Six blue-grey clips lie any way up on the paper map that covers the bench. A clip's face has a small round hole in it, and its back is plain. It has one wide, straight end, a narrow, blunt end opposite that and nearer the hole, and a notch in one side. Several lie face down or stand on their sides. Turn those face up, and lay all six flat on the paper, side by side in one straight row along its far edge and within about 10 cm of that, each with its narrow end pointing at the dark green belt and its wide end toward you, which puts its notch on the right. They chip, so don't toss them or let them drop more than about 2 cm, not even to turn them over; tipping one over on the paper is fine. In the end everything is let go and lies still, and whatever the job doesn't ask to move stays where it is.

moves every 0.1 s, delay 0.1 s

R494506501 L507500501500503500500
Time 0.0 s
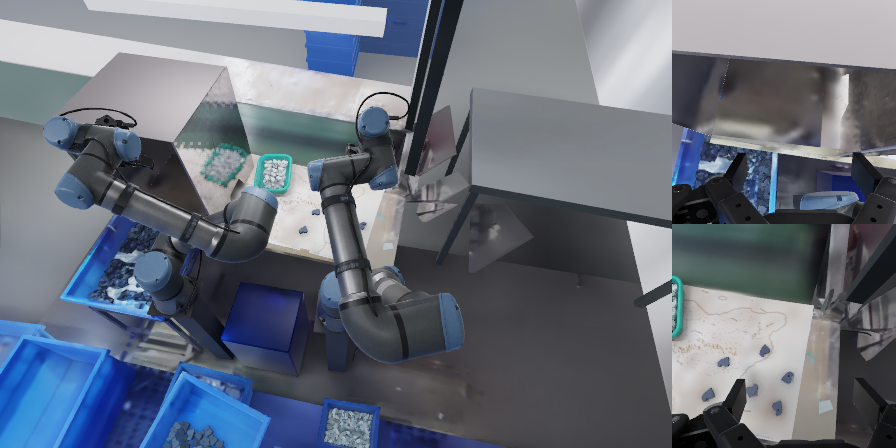C556 R526711456506588546599499489088 L340710448505587548600500491088

R488513503499500500500 L514500502500506500500
R473528506497500500500 L531500502500513500500
R464538508496500501500 L542500501500517500500
R455547509495500501500 L556500497500523500500
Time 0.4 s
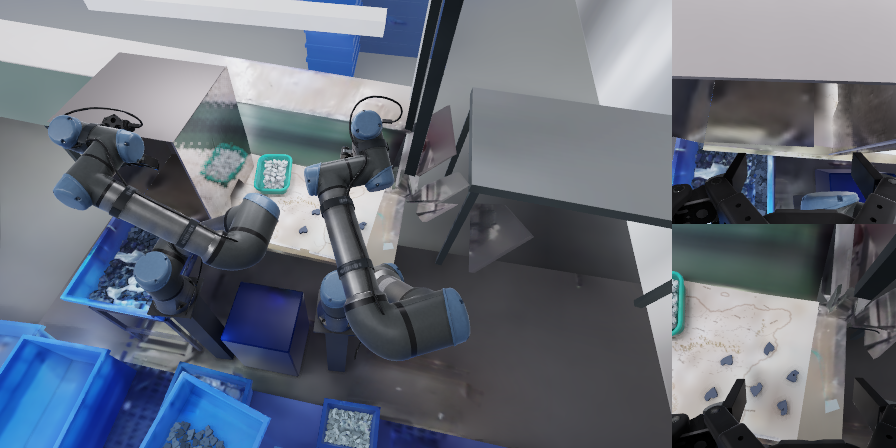C556 R518719458505590544599499490088 L350710449511587547597500477088

R455547509496500501500 L561500493500525500500
R454548510496500500500 L563500487500527500500
R455548510496500501500 L562500483500527500500
R455547510495500501500 L555500479500525500500
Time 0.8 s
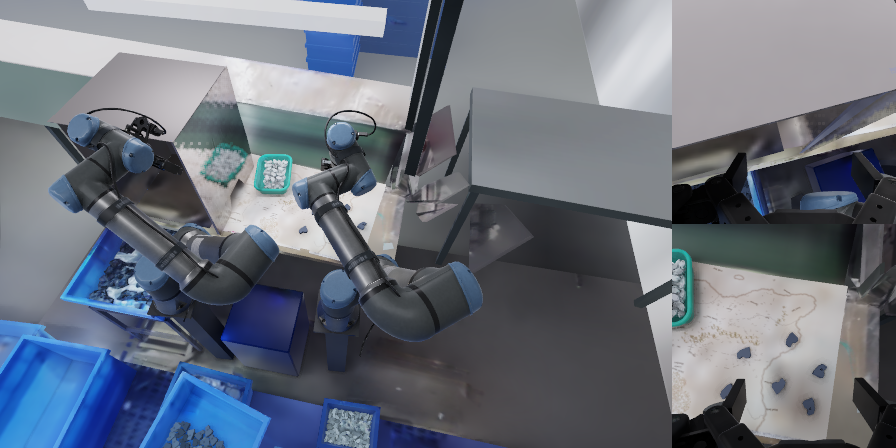C556 R501737461505592539599499490088 L372710445526587541585500447088

R456546509495500501500 L549500478500522500500
R466535507496500500500 L534500482500516500500
R476526505 L524499486500511500500
R490511502 L510500494500505500500
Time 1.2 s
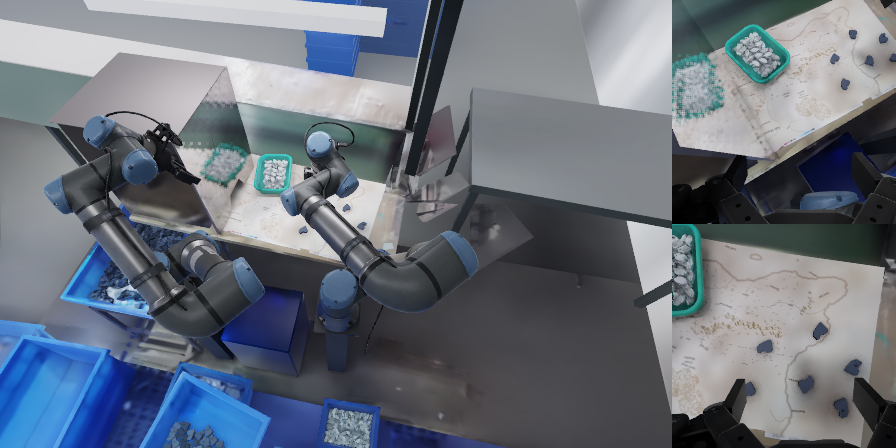C556 R489750464504594534599500489088 L385710439534588535572500431088

R500500500 L500500500500500500500
R500500500 L500500500500500500500
L498500501
R496504501 L496501502
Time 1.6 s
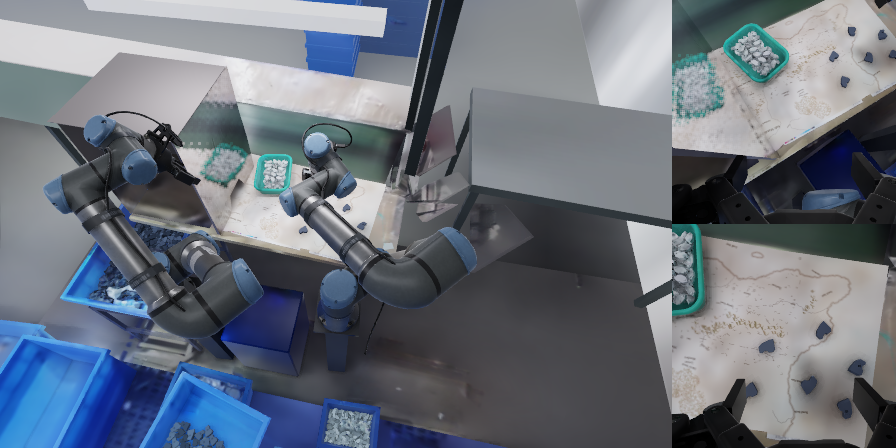C556 R488751464504594534599500489088 L384711439533588535572500430088

hold
hold
hold
hold
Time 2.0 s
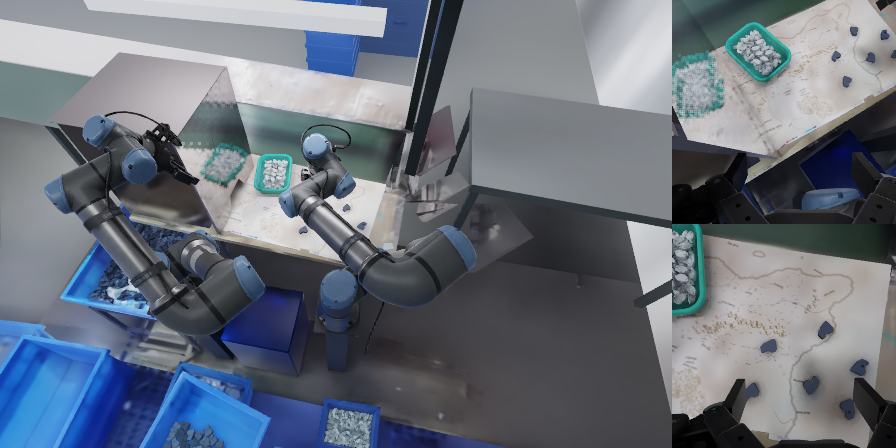C556 R487752464504594534599500489088 L384711439533588535572500431088

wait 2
L500500493
L500500485
L499499480
L500499482497501502500
L500499490497501501500
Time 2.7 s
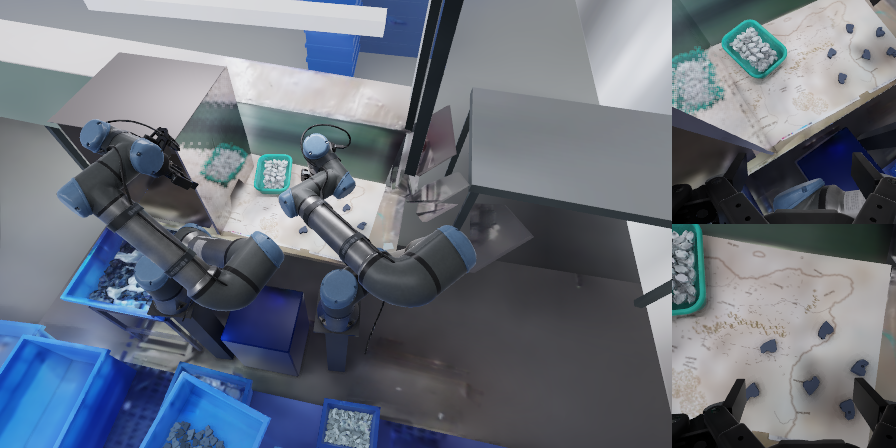C556 R487752464504594534599500489088 L384711433533588534572500431088

L501500495
hold
hold
hold
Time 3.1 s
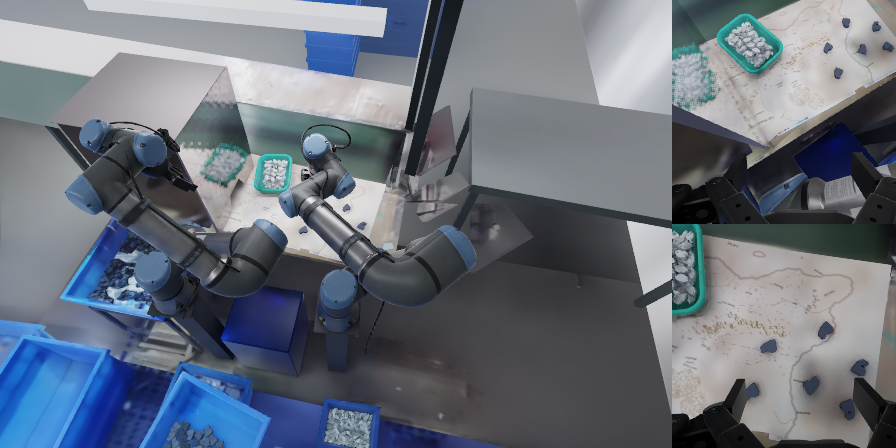C556 R487752464504594534599500489088 L384711432533589532571499430088

hold
R498504499498499499468
R497507498496498499468
R488527493485493495470
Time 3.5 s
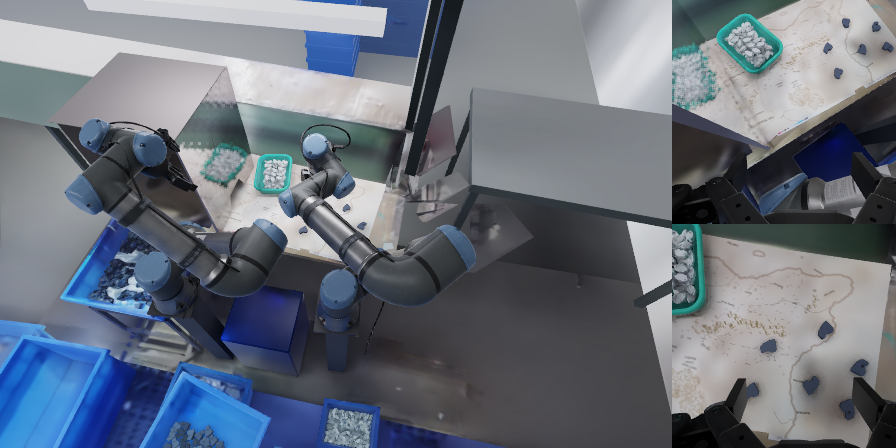C556 R487752464504594533599499490078 L384711432533589532571499430088

R480543489476489493487
R473559486467485491500
R472561485465484493500
R472564484463483494500
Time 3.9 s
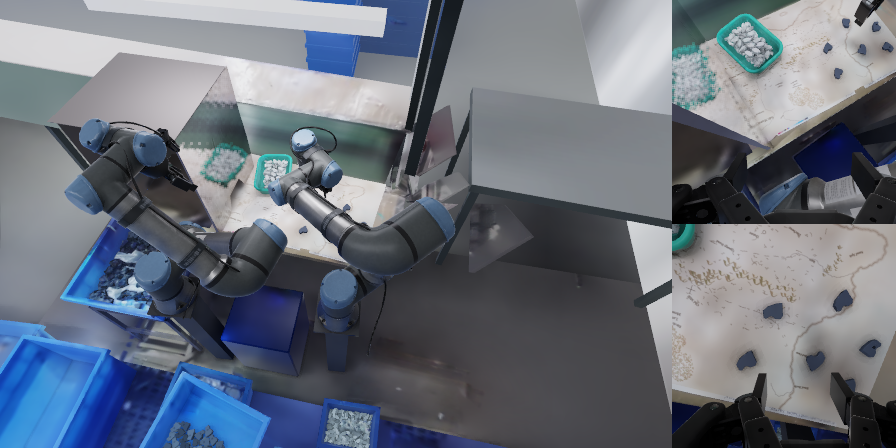C556 R479771460511599498599489509056 L384711432533589532571499430088

R471563484463483496500
R472562485463484498500
R472560485464485500500
R479546488472489501500
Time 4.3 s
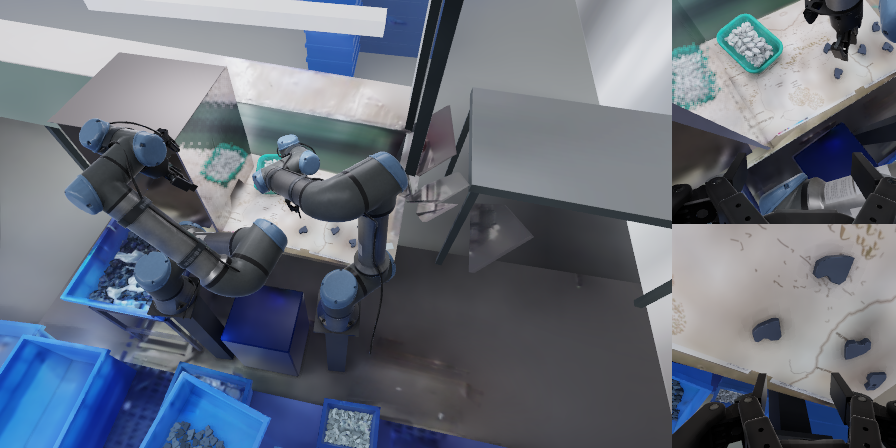C556 R470791455519590462595494531056 L384711432533589532571499430088

R485533491480493501500
R493514496491497501500
R497506498496499500500
hold
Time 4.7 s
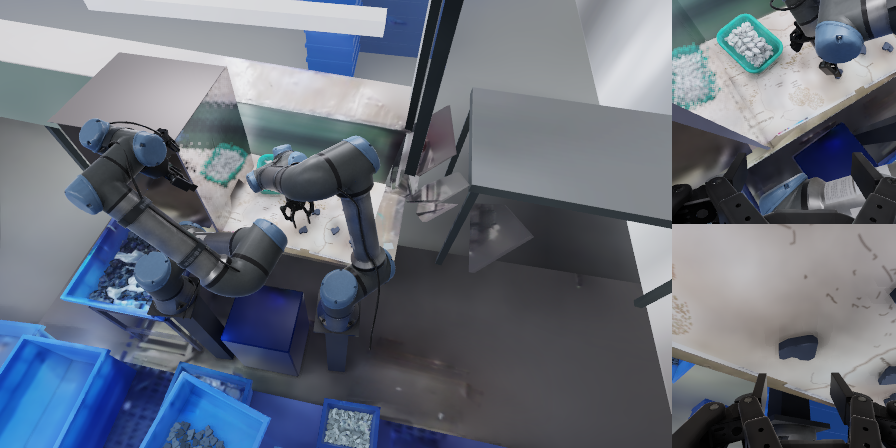C556 R465802452522580444592503540056 L384711432533589532571499430088

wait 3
R500511500
R499521500
R500524499
R500518499
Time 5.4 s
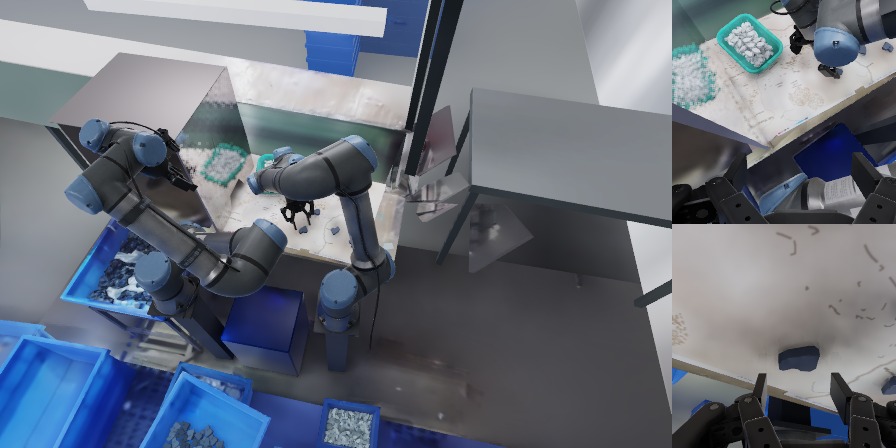C556 R464806452522580444592503540056 L384711432533589532571499430088

R500510499
R500506499
R500502499500500500488
R500502499500500500488
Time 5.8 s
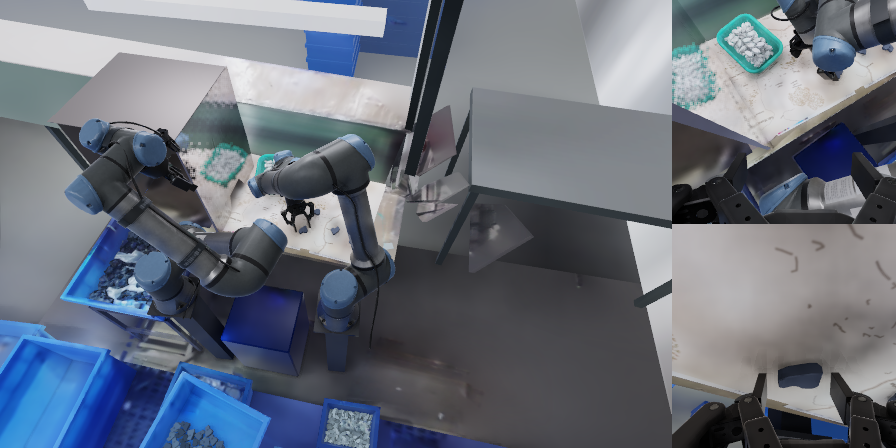C556 R464810452522580444592503540055 L384711432533589532571499430088

R500501499500500500460
R500501499500500500460
R500496499500500500460
R500491500500500500464
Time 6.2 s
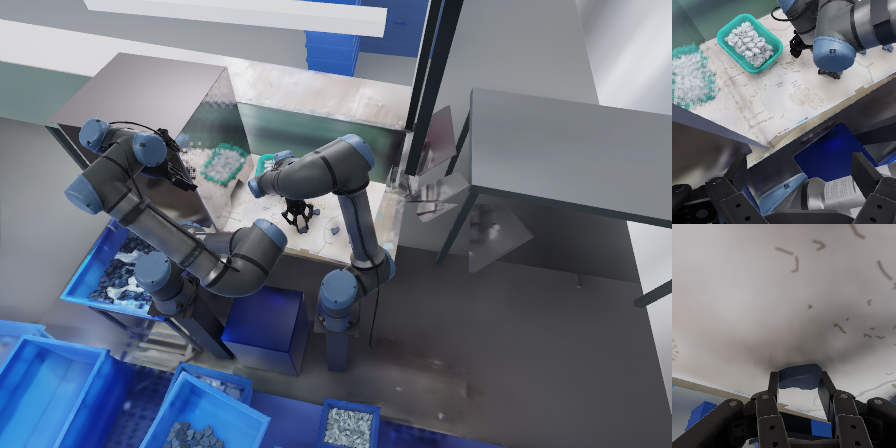C556 R464810452522580444592503540036 L384711432533589532571499430088

R510479511508508490464
R519470523517515480464
R531474536528524469490
R535484540533527466490
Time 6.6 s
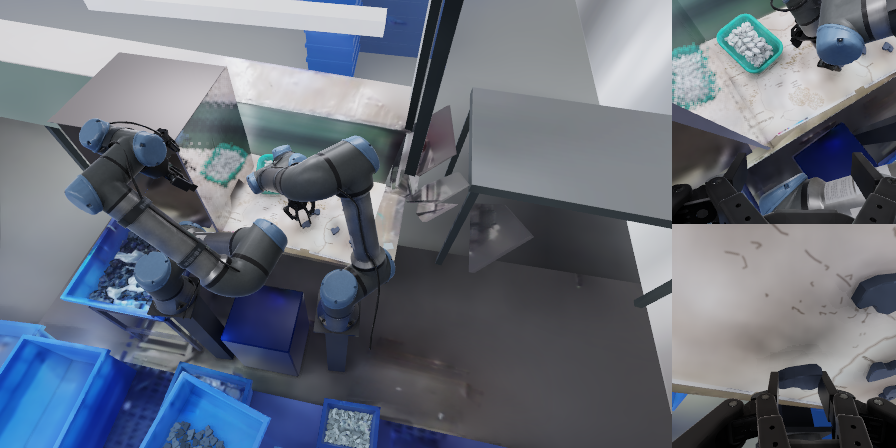C556 R469803457529582451595483527036 L384711432533589532571499430088

R537493543538530467490
R537495542540530469490
R537497543542530473490
R537499543544530475490
